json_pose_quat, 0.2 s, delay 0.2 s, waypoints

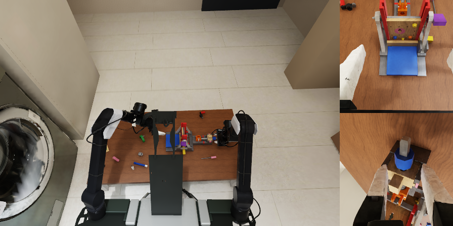R 388 -303 345, 40 26 -88, -91 -1 -42, 38. L 398 30 495, 0 -89 -46, -100 0 0, 100. Camera -175 -26 1455, 57 1 -82, 0 -100 -2
{"right": {"position": [0.388, -0.303, 0.345], "rotation": [0.240, -0.707, 0.663, -0.058], "gripper": 0.038}, "left": {"position": [0.398, 0.030, 0.495], "rotation": [0.365, 0.605, -0.605, 0.367], "gripper": 0.100}}

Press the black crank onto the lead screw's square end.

{"right": {"position": [0.406, -0.309, 0.383], "rotation": [0.233, -0.792, 0.551, -0.124]}, "left": {"position": [0.397, 0.029, 0.494], "rotation": [0.365, 0.607, -0.605, 0.363], "gripper": 0.101}}
